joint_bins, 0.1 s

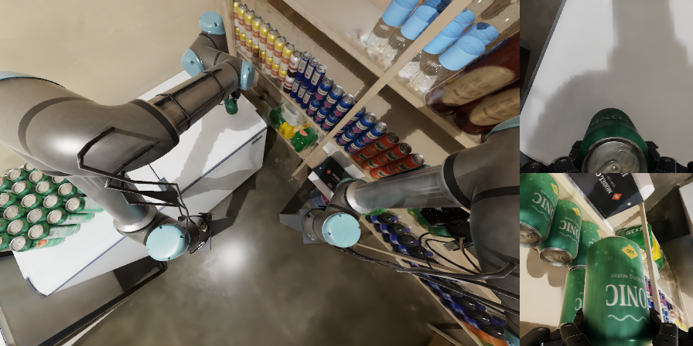R joints -36 -89 120 -74 -50 -149, 87 -693 178, 84 7 -53, -8 100 0, 63. L joints 62 -61 83 -111 -90 2, 651 106 130, 0 0 -100, 50 87 0, 63. Camera 80 -1 757, 26 -4 -97, -6 -100 2

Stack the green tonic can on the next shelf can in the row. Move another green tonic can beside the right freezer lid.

128 128 128 128 128 128 67 128 128 128 128 128 128 67
